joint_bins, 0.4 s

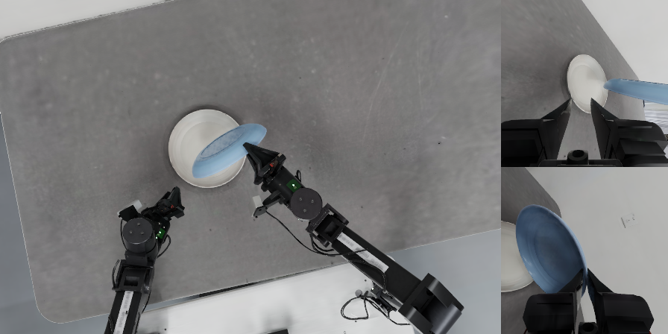R joints 33 85 45 36 2 -69, 401 -49 234, 86 50 -13, 29 -25 93, 5. L joints -18 78 36 6 12 -48, 352 150 103, 68 -43 -60, 13 -73 67, 30. Camera 284 -30 1311, 7 -1 -100, -23 -97 0

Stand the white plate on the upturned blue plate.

129 139 119 165 119 94 0 136 155 157 92 142 110 85
